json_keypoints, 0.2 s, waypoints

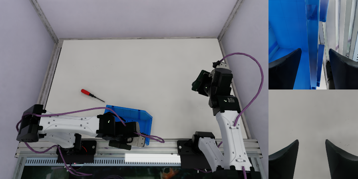R 257 -302 198, 81 1 -59, -20 -94 -28, 48. L 37 84 80, 13 -21 -97, -97 19 -18, 49. Camera -177 -11 942, 48 2 -88, 1 -100 -2
{"right": {"points": [160.1, -303.1, 268.8, 264.0, -270.0, 208.1, 250.6, -334.2, 188.7]}, "left": {"points": [20.7, 109.8, 196.3, 3.4, 90.7, 74.0, 70.4, 77.7, 86.2]}}

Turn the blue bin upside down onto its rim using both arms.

{"right": {"points": [159.9, -303.0, 268.5, 263.8, -270.1, 207.9, 250.4, -334.1, 188.5]}, "left": {"points": [21.5, 101.9, 192.4, 5.1, 79.2, 70.9, 71.1, 67.3, 83.3]}}
